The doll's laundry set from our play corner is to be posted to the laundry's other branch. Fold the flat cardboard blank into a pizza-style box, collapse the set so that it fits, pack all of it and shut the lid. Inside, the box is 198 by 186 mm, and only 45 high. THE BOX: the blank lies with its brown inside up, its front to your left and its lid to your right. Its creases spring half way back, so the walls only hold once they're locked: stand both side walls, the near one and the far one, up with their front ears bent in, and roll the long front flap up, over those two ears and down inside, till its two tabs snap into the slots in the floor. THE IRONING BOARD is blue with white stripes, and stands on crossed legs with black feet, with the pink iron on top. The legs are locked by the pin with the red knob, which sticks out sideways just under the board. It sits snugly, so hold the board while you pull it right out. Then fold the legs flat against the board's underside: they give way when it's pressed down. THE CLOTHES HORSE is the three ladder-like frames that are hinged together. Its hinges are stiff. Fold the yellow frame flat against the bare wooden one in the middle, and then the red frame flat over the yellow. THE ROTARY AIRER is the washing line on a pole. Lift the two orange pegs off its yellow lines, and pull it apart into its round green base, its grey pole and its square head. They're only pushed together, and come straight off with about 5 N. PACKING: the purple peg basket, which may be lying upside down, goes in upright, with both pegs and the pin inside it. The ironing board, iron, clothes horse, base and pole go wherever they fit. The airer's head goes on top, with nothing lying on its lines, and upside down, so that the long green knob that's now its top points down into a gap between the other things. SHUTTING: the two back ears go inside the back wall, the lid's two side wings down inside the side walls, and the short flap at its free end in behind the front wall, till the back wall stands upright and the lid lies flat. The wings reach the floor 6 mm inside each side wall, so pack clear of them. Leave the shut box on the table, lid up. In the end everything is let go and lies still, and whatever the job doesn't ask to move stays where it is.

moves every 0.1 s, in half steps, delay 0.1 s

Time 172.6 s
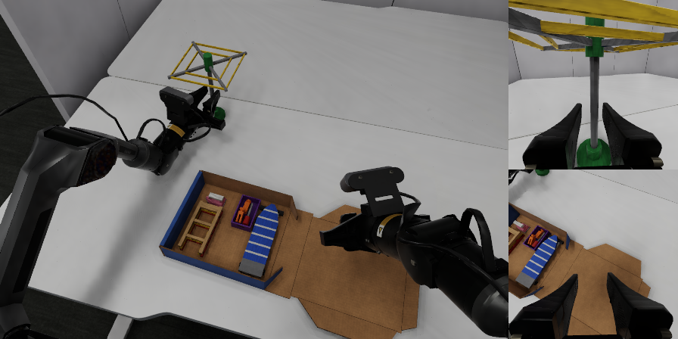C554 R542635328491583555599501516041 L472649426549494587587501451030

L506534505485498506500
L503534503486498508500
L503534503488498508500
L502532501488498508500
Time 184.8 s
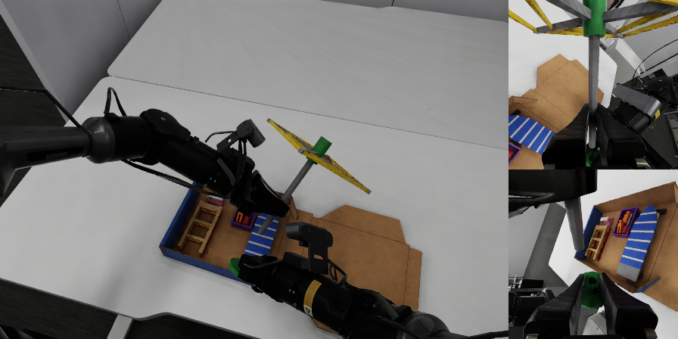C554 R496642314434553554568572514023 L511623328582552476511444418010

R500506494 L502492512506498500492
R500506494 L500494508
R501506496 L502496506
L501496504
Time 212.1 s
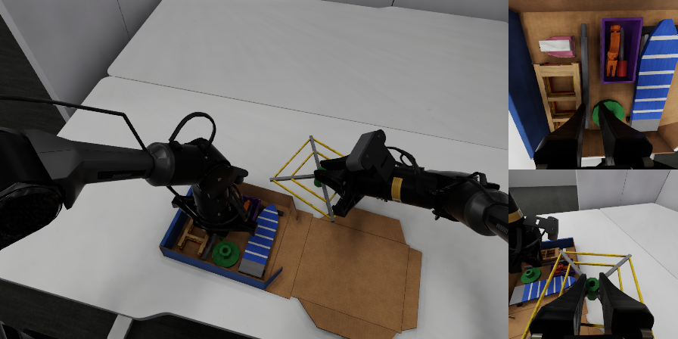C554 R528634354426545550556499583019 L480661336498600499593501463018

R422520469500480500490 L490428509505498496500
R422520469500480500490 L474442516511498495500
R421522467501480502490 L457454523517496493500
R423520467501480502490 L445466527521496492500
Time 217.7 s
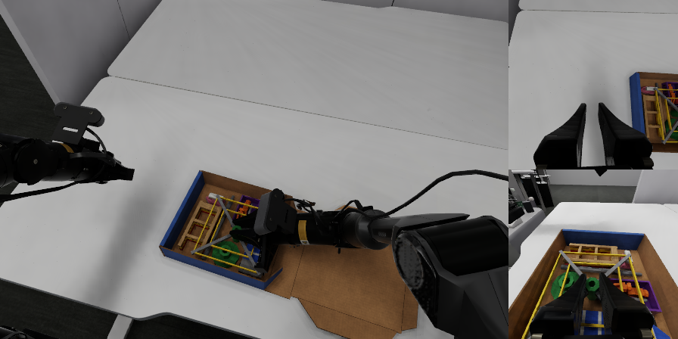C554 R488659337413545522524500597020 L432634357515583554596500473018

R501498502500500500506
hold
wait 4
R500472500
R500444500
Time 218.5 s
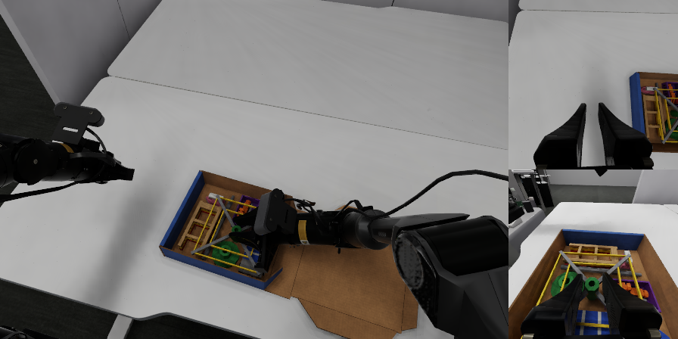C554 R488659337413544522524499597028 L432634357515583554596500473018

R504424501501502498500 L525506484497512505500
R508418500501504498500 L549512467495526510500
R510440499501506496500 L550514464495526510500
R518470497500512492500 L552518457494530514500
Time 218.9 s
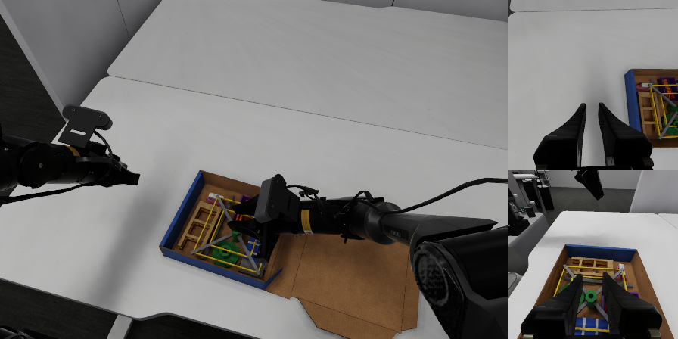C554 R488647338413543523524499597028 L436634355517583553594502466018

R527490494499518490500 L558522451493534517500
R525500494499518490500 L548518458492528515500
R537504497502526487500 L549520456493530517500
R547508496504532484500 L557524452491534519500
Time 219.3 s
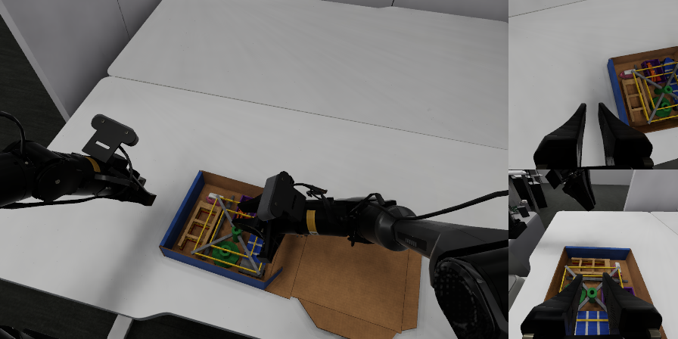C554 R491644336415546527530499595028 L444636350520585549587507452018

R541510498504528484500 L546522459493528517500
R547512496505528482500 L548522458493530519500
R555512494506532477500 L556520458496534520500
R544512495504526480500 L545516468497526518500
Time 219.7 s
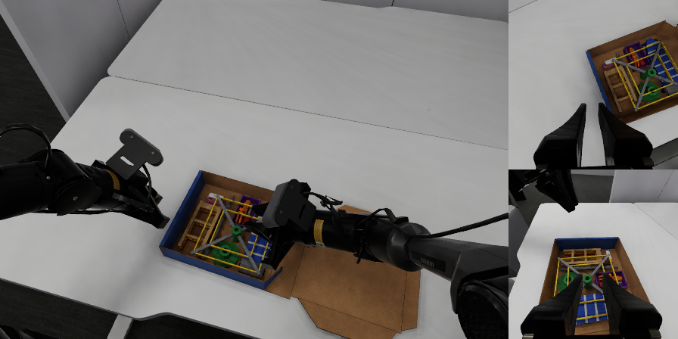C554 R498645335425552541545494589028 L454639342522588542575512435018

R550514493504526478500 L547516467499528519500
R558514491503528474500 L556518463502532520500
R550512491502522479500 L545514470501526518500
R553514490499524477500 L549514469503528518505
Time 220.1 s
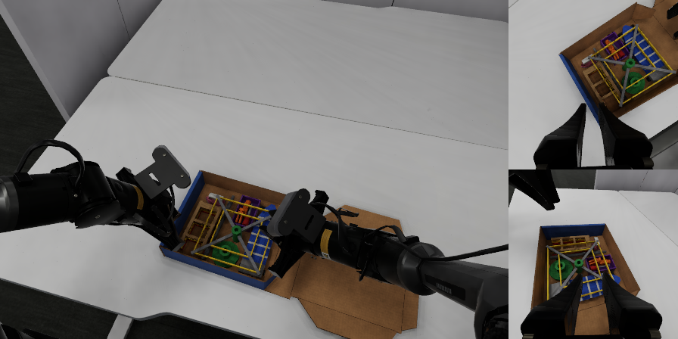C554 R506646334438558553556486582028 L463642336521590538561518423018

R559516489499526475500 L554516463504530520505
R553514488498522478500 L547514467503526518500
R559516487494524475500 L550514466506528519500
R564516483492526473500 L558516462508530521500
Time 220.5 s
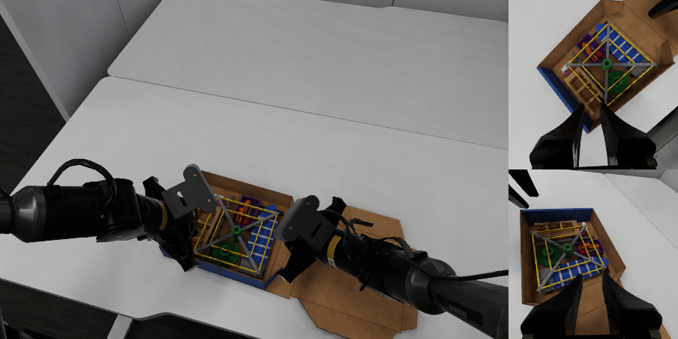C554 R514648333452565559564479574028 L471644330521591536546524415023

R556516483491522478500 L549514469508526519500
R559516482487522479500 L551514468511526516500
R563518479484522480500 L556516464513528517500
R559516480484520480500 L552514466513524515500
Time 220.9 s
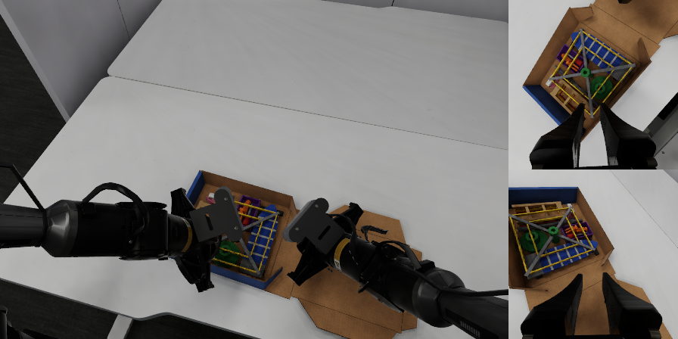C554 R522649331467572562570475567028 L480646323520591537530530409023

R558516478482520480500 L556514464515524514500
R558516478477522480500 L560514463517526516500
R555512481478522482500 L556514464517524516500
R556510483477522486500 L560514463519524513500
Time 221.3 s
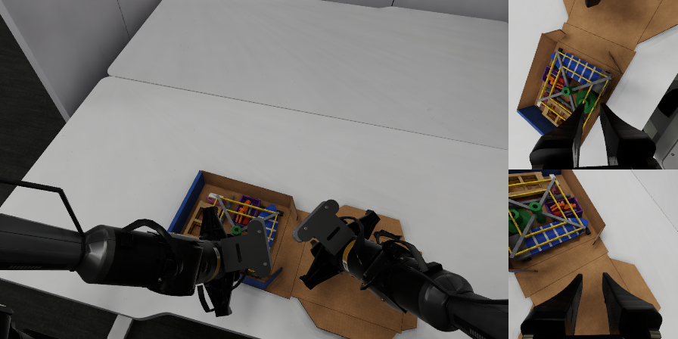C554 R531652328482580557575474561028 L491649316521589540513538408023

R556508483478522490500 L564514462520524511500
R555508481477522492500 L566514462522524510500
R556508483476522497500 L567512459523522508505
R553508482477522499500 L569512459525522505505
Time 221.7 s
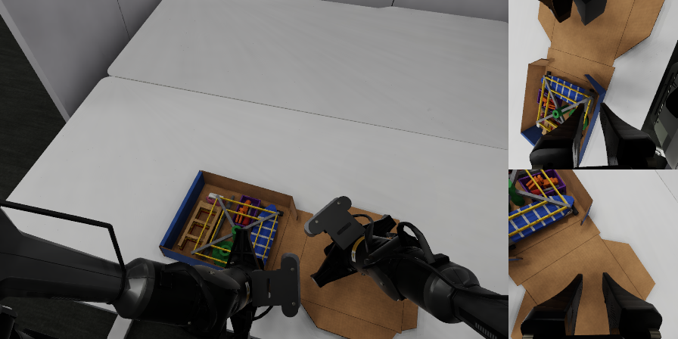C554 R539654326492587548581477554028 L502652309523587544497546411024

R549508481475522501500 L571512458524522503500
R535508483482516501500 L550506472520514503500
R535508483482514503500 L551506474519512501500
R537512483478516504500 L558508470522512498500
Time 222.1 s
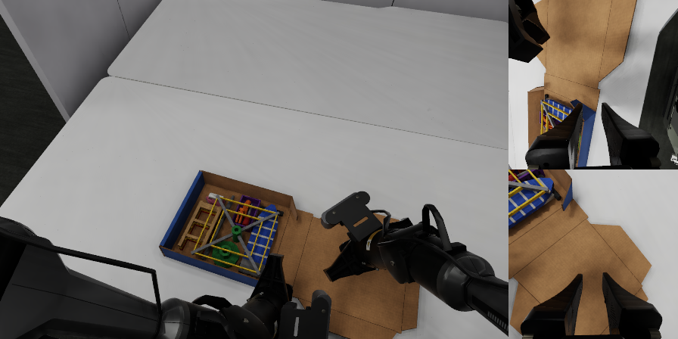C554 R545654325496591541586482547028 L511654302527583548486553417027

R542514481475520507500 L570510460524516497500
R530512483479514506500 L552506470520512498500
R528512481479514508500 L553504469520512496500
R530512481478514511500 L559504468523510493500
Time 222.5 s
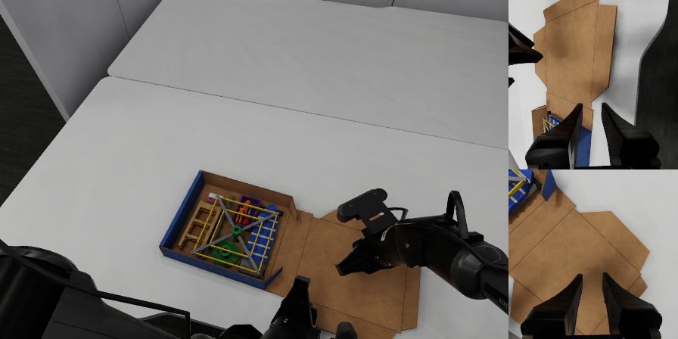C554 R551655323496594533591490539028 L521657295533578553479561424027

R535514479477518513500 L570506460524512491500
R526512482480512510500 L553504469521510492500
R529514479477516515500 L530498487513504494500
R535514477475522522500 L511494501510500497500
